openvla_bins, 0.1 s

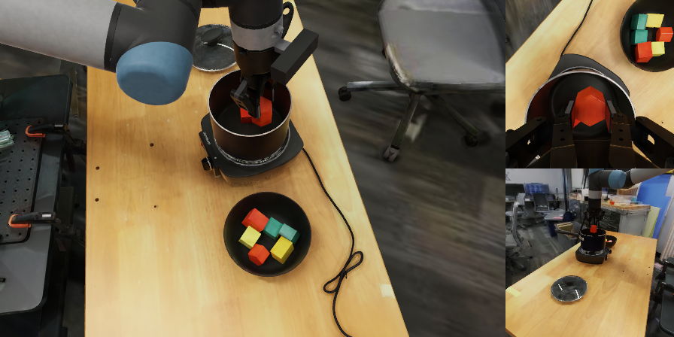R 16 -121 707, 6 50 86, -57 73 -38, 34. Camera 795, 0 -46 -89

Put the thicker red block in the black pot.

128 132 141 128 128 128 1
